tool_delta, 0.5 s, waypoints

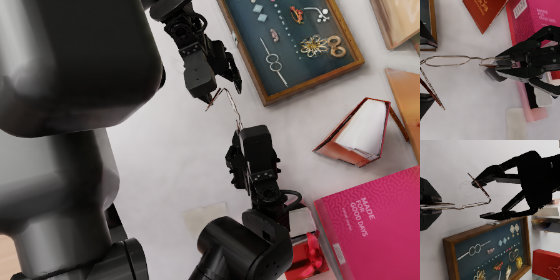R 64 1013 201, -18 66 73, 97 1 23, 8. L 28 1034 299, 39 82 -42, -91 28 -30, 56. Camera 1190, 0 98 19, 100 0 0

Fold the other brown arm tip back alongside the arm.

R500500500500500500492 L520494508474521480474
